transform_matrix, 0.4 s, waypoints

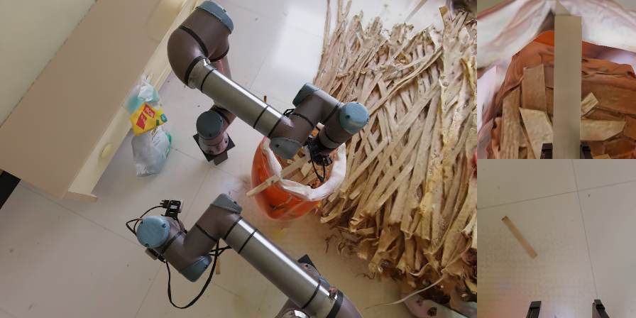R -299 66 572, 0 0 -100, -38 93 0, 46. L 243 37 604, -14 -1 -99, -1 100 -1, 26. Camera -113 -28 1490, 14 22 -97, 85 -53 0
right matrix: -0.926 -0.379 -0.001 -0.299 -0.379 0.926 -0.002 0.066 0.002 -0.002 -1.000 0.572; gripper: 0.046
left matrix: -0.990 -0.009 -0.140 0.243 -0.008 1.000 -0.013 0.037 0.140 -0.012 -0.990 0.604; gripper: 0.026

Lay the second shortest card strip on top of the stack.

right matrix: -0.926 -0.378 -0.001 -0.300 -0.378 0.926 -0.001 0.066 0.001 0.000 -1.000 0.573
left matrix: -0.990 -0.004 -0.138 0.248 -0.002 1.000 -0.015 0.045 0.138 -0.015 -0.990 0.629; gripper: 0.046
